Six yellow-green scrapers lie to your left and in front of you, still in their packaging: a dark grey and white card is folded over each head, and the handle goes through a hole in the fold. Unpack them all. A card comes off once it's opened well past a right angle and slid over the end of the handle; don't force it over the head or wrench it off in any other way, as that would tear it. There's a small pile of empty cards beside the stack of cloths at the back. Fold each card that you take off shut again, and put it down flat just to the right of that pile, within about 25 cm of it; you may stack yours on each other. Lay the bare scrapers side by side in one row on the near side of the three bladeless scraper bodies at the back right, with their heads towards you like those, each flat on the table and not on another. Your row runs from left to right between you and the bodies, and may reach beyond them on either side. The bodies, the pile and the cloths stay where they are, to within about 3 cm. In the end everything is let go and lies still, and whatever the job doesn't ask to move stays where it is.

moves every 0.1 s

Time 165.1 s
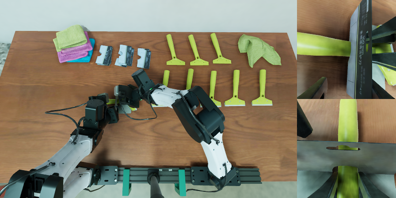C571 R467698316421561495495502600022 L463691305520576562595469507038

L500492513502500499489
L501489514504500499495
L501487515505500499500
L501486515505500499470
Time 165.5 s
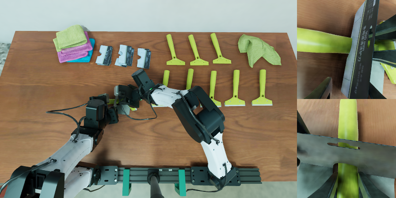C571 R467698316421561495495502600022 L463692304520577561595469508020

L501486514505500499470
L501486514505500499491
L499487513504499500500
L499488513504499500500
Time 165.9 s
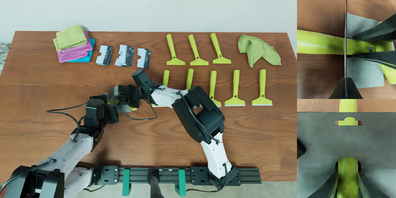C571 R467697316421561495495502600022 L463691305521577561594468507001

L499488513505499500500
R500486501500500501490 L499472515507499500500
R500471502501500502490 L499455518509499499500
R505464502 L497448517510500499500
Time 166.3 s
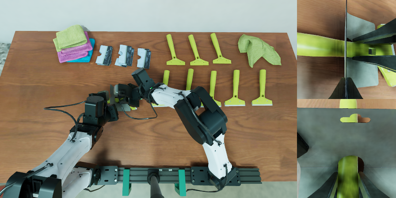C571 R468693317421561497496500600022 L463686306521576561594468507001

R509464502 L495450514510500499500
R519473498499498502490 L491463508507500500500
R527484496498497501490 L485473504505499502500
R537493495497497501490 L479482503503498503500
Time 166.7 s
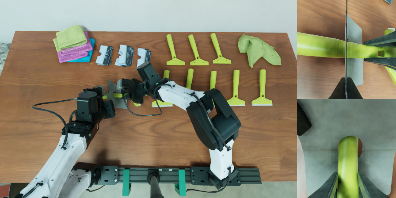C571 R474685318421562499497499600022 L462677307524575562593465506001

R540496496497497502490 L478486502503499503500
R542499496497497502490 L479490502503500503500
R542501497498497502490 L480493501503500503500
R537497497500496502490 L485495501503501504500
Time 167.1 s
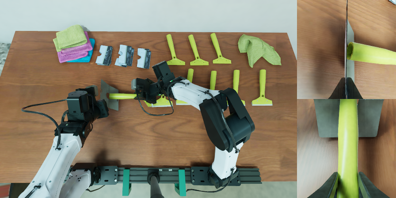C571 R490687317423563496498504600023 L455676307520575563594467509001

R533493498501496503490 L488495501503502504500
R529474504504497505490 L497502498501503511500
R527456507506499507490 L502510496499503517500
R540445511507507509490 L506514495498502526500
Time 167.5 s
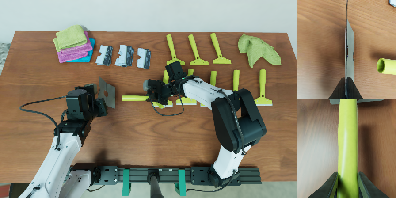C571 R503685317425566496501506600023 L454675309514575565597477506001

R553444512507514509490 L505517495497501533500
R553458512504524508490 L502522495496498540500
R545471511503531507490 L497522496496496544500
R537484509500535507490 L496523495497495547500
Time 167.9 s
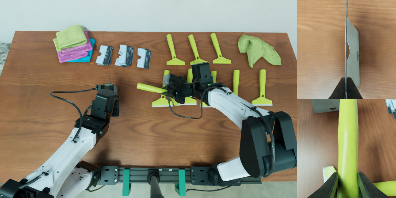C571 R520675320424561523526496597022 L460678311488576564599514502001

R536490509496538506490 L495528490496494547500
R538493512495541506490 L496532487495495545500
R540493515496543506490 L497531486495495542500
R540494516497544506490 L495519491499496538500
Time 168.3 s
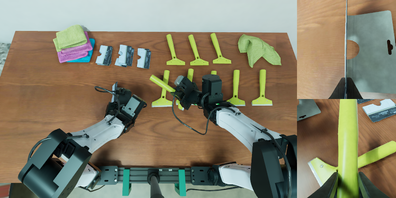C571 R532675321437559550561497579022 L463688309455568559583556499001

R541495517498544505490 L496510495502497533500
R542496517499545505490 L493499495504497526500
R541495517500545505490 L493492495504498520500
R540494517502546505490 L497473502506498510500
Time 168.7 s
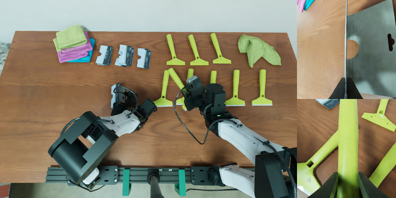C571 R544677324464560571589498546022 L464689310440555558568573501001

R536494516503545504490 L503458510506499502500
R534493514505545504490 L516455531506501499500
R533493514506545503490 L526455549505502498500
R527495512506540503490 L532476565
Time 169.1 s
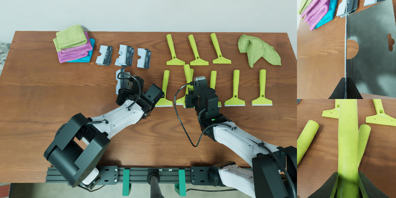C571 R553679325496560580600496508022 L473672324444552564573568509001

R522498510505535503490 L534501571494502506500
R513493511506524503490 L534519569490503508500
R506488512507515503490 L534521567490503507500
R500485514507509503490 L533517565492503505500
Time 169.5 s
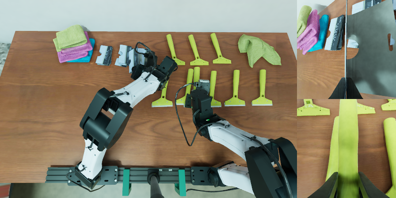C571 R559682324514559579599495486022 L487673351443553563571570506001

R496485514506505504490 L534516565493502504500
R494485514506503504490 L527519553493502504500
R493485515506502504490 L523522544495502503500
R493485515506502503490 L510523521495502503500
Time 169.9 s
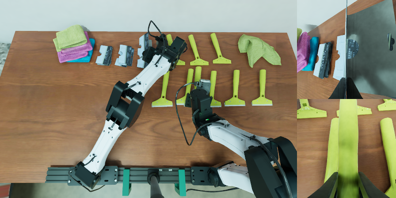C571 R559681325516558580598496483022 L498674371444554563572570504001

R493486513505501503490 L501522504495502502500
R495491508503500502490 L495519495494502503500
R498496504 L494517493494501504500
R499499501 L492515491494500505500
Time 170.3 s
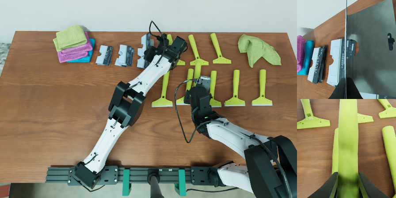C571 R558678328516556581598498482022 L499676373446555564573569503001

R499499501 L492512492495500504500
L492513492495500504500
L492512492495500504500
L494506494496500503500
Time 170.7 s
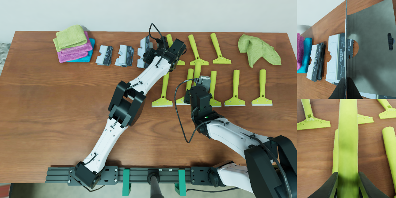C571 R557678328516556582598498482022 L498680371445555562571571500001

L496500497
L498498498
L498497498
L499497499
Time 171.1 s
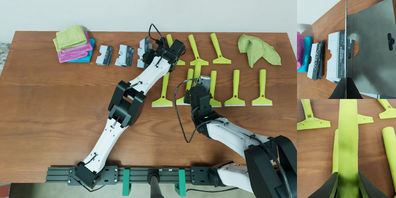C571 R557678328516556582598498482022 L497681371444556561570572499001

L500496500
L500494500
L501494501
L501494501
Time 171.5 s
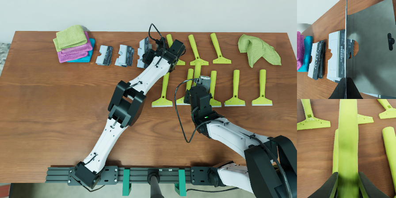C571 R557678328516556582598498482022 L497680370444556561570572498001

L501496501
L501498501
L501498501
L501498501
L501498501
L501498501
L501498501
L501498501
L501498501
L501498501
L501498501
L501507503
L501516505
L501521505
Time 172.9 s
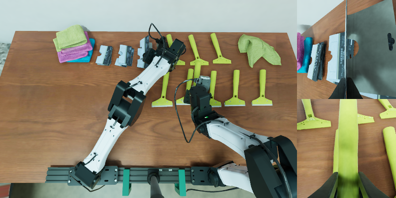C571 R557678328515556582598499483022 L497680371445555563571571500001

L499527504
L498528502498500502500
L498528500497500503500
L497529498495500504500
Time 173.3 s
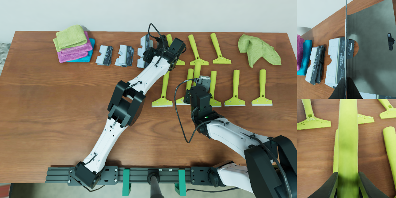C571 R557678328515556582598499483022 L498679373446554564572569503001

L497529497495500504500
L500530497495500501520
L503530497495500499520
L510527500495501484533
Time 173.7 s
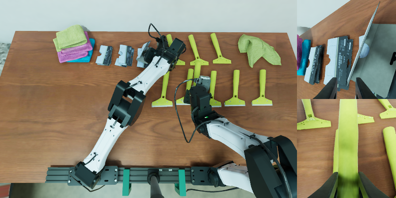C571 R557678328515556582598499483022 L499680373447556564574568501025

L517523502496501469520
L517516506497501452521
L514504507496501442513
L512495507497501441506
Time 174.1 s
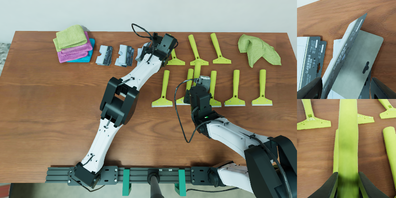C571 R557678328515556582598499483022 L501683378476572565595530503052

L512496505497501443500
L517518496494503459500
L521541488491505474500
L520553485491504487500
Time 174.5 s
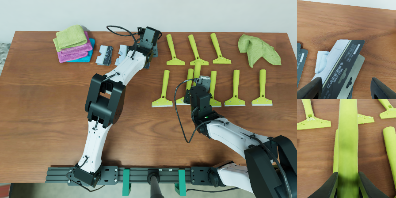C571 R557678328515556582598499483022 L502682382505573568599490504052

L516557485492503495500
L511556485492502499500
L506560484491502501500
L506554483491502502500
